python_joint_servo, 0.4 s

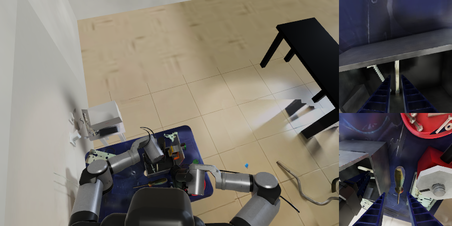R joints -57 -59 74 -127 -48 57 69, 276 -55 116, 19 32 -93, -92 -27 -28, 40. L joints -65 21 -66 -66 60 76 25, 379 26 32, 4 -3 -100, 11 -99 4, 21. Camera 73 -40 1272, 46 0 -89, 1 -100 1
right.servo_j([-0.987, -1.025, 1.299, -2.225, -0.845, 0.986, 1.203])
right.gripper.move(0.040)
left.servo_j([-1.128, 0.370, -1.146, -1.156, 1.052, 1.325, 0.433])
left.gripper.move(0.021)

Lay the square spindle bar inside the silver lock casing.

right.servo_j([-0.962, -1.427, 1.253, -2.190, -1.499, 0.549, 0.550])
left.servo_j([-1.127, 0.371, -1.147, -1.157, 1.052, 1.324, 0.432])
left.gripper.move(0.022)
